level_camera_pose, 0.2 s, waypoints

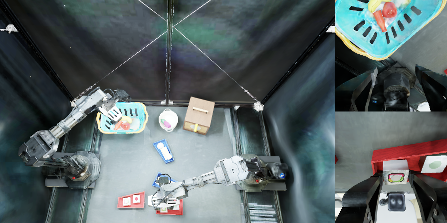R 0 1214 34, -2 97 -23, 100 2 2, 37. L -271 998 436, -2 100 -2, 74 0 -67, 62. Camera 1252, 1 90 43, 100 -2 0
R500804259498597477600502502037 L432749359498600498574500433062

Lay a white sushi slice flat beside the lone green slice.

R501807259501597477600499503032 L432749359498600498575500433062
